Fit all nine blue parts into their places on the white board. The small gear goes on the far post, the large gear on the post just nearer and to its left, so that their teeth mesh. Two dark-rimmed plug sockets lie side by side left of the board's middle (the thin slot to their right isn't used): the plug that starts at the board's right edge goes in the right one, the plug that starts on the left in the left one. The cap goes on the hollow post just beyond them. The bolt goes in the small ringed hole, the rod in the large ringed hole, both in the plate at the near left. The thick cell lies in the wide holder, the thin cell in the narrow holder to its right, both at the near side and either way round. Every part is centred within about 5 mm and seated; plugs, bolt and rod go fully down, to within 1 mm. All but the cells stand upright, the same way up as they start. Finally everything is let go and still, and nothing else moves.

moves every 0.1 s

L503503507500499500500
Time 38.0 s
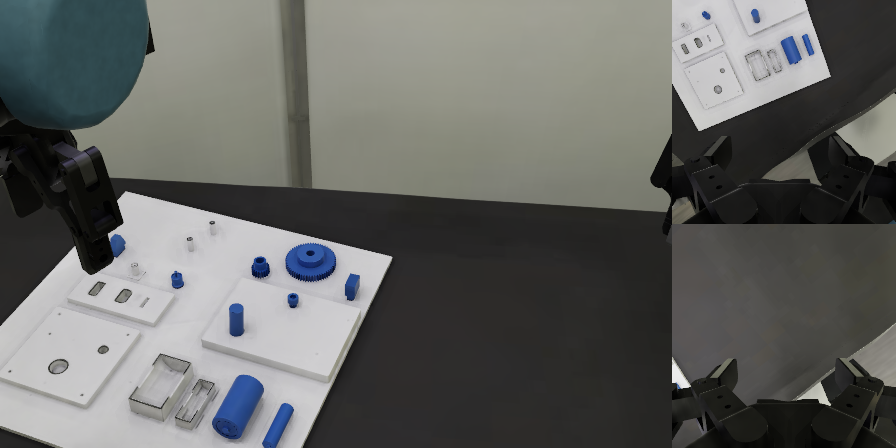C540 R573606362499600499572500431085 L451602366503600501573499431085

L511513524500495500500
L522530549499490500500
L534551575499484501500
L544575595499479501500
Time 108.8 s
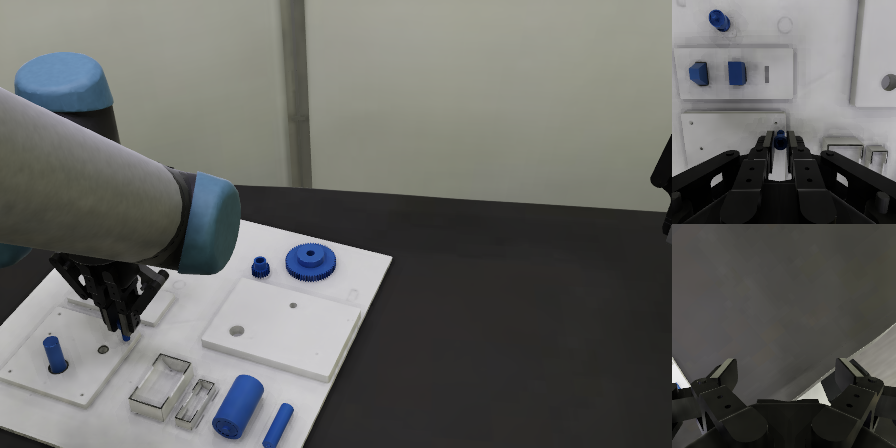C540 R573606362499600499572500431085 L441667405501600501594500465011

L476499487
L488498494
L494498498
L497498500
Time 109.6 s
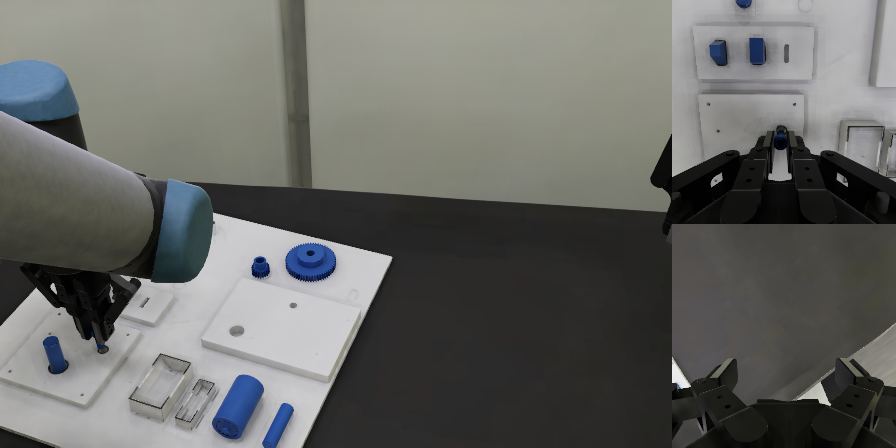C540 R573606362499600499572500431085 L437666403501600502594500465011

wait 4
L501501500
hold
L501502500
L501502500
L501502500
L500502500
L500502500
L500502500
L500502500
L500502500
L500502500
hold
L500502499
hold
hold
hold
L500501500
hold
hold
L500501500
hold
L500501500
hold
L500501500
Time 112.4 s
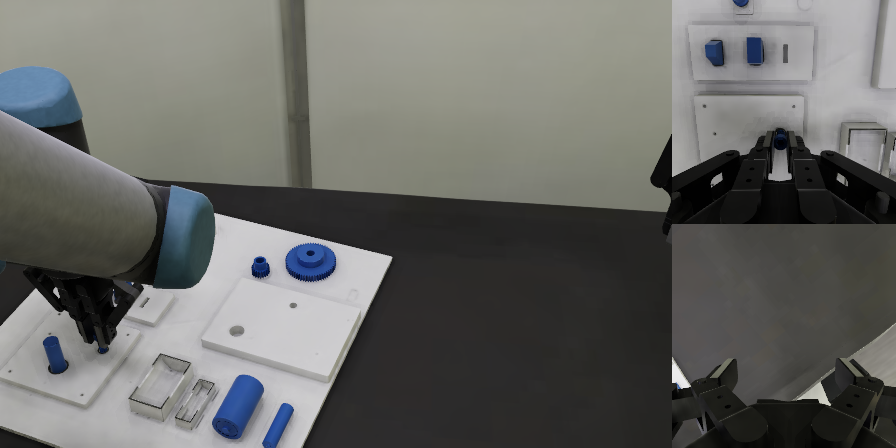C540 R573606362499600499572500431085 L437668403501600502594500465011

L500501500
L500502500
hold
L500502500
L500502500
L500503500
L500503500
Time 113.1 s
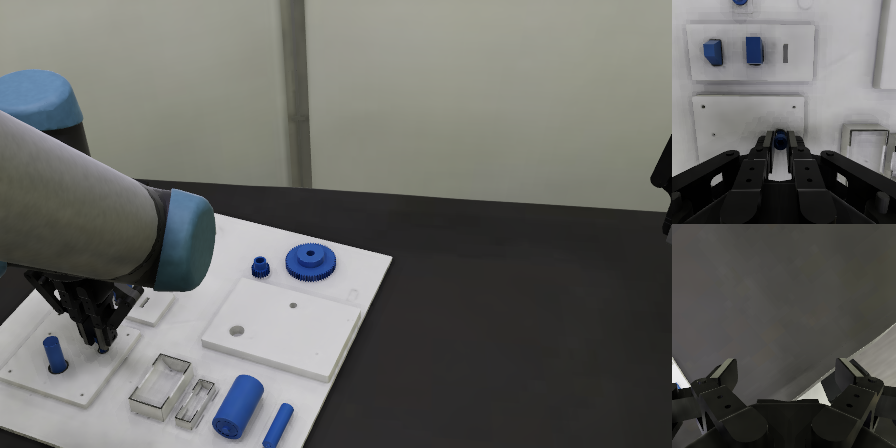C540 R573606362499600499572500431085 L437669403501600502594500465011

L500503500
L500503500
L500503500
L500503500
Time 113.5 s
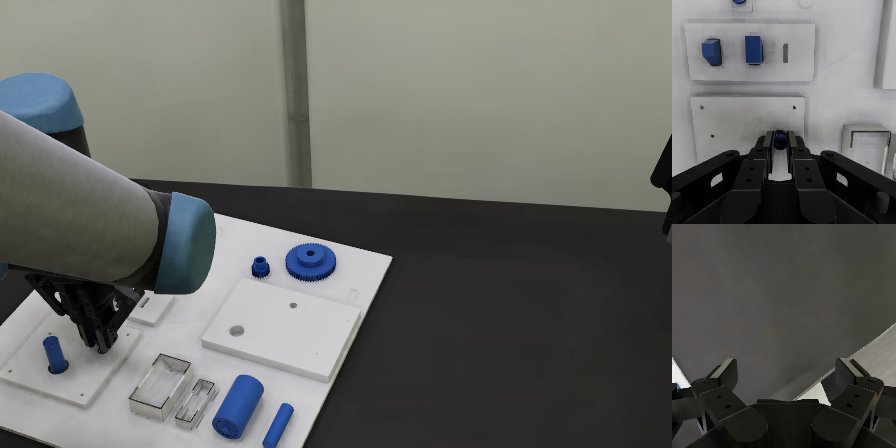C540 R573606362499600499572500431085 L437669403501600502594500465011

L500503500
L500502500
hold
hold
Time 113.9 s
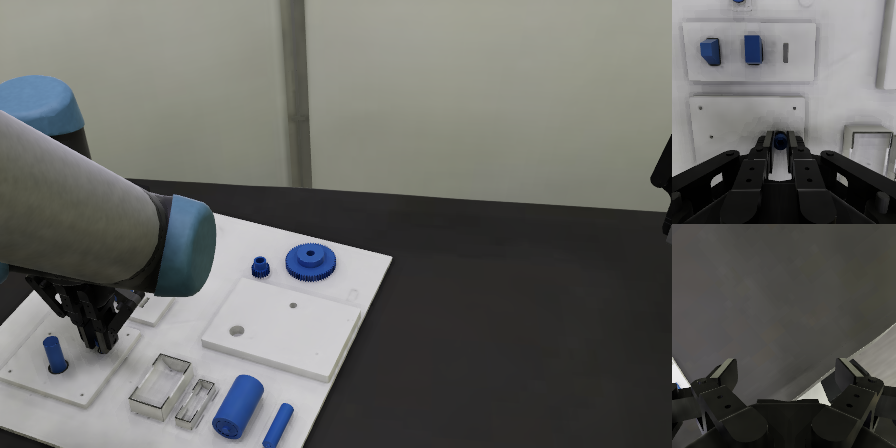C540 R573606362499600499572500431085 L437670403501600502594500465011

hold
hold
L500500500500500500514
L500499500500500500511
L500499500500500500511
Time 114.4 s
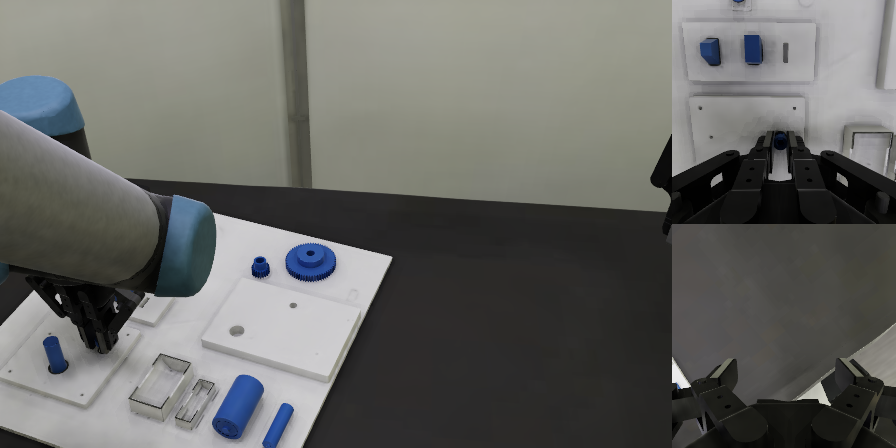C540 R573606362499600499572500431085 L437670403501600502594500465014

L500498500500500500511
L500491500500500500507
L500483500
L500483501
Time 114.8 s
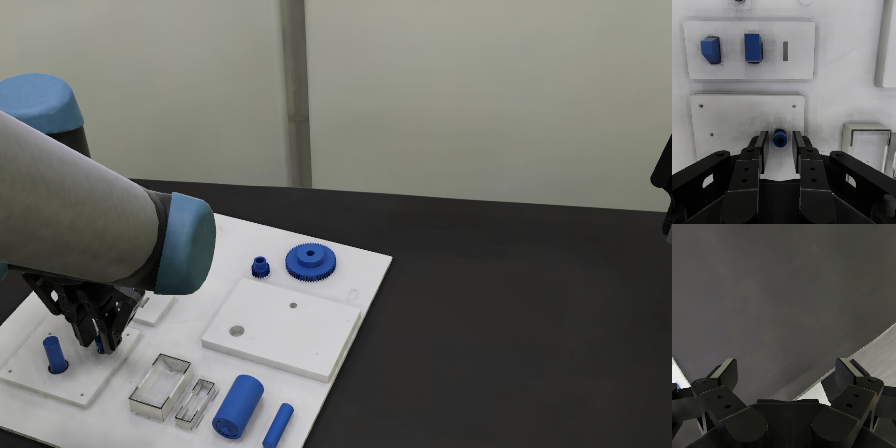C540 R573606362499600499572500431085 L437669403501600502594500465023

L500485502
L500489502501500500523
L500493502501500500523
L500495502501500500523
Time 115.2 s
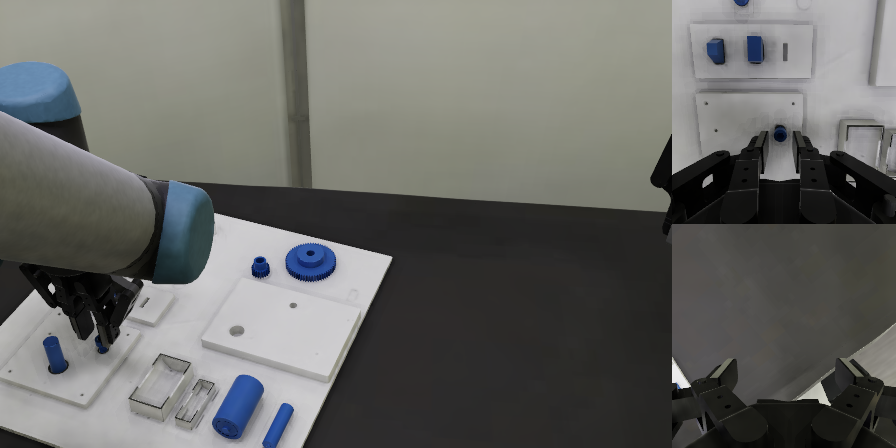C540 R573606362499600499572500431085 L437666403501600502594500465028

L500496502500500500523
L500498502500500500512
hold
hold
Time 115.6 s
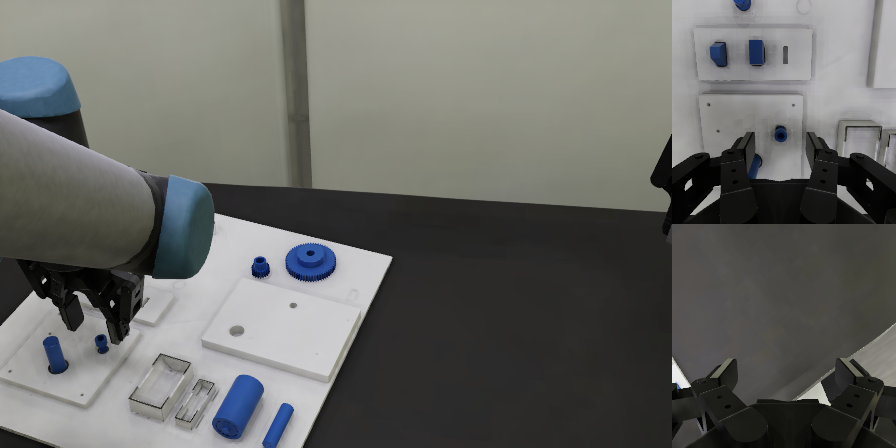C540 R573606362499600499572500431085 L437665403501600502594500465046

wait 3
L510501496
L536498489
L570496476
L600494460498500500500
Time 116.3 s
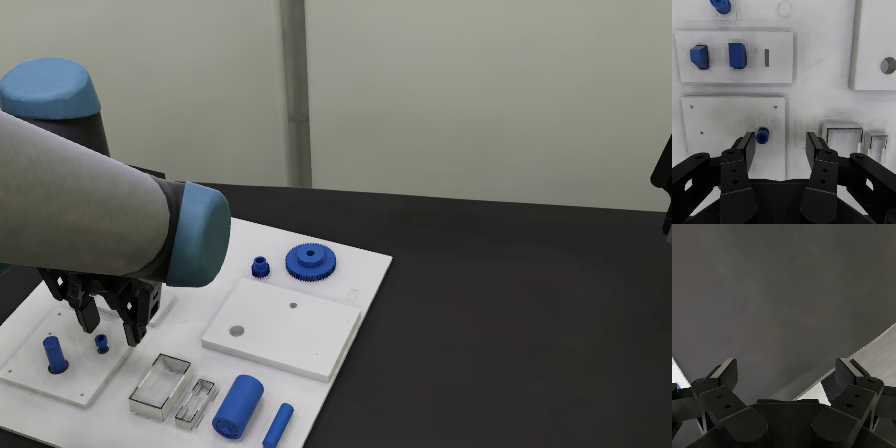C540 R573606362499600499572500431085 L444665401501600502594500465046

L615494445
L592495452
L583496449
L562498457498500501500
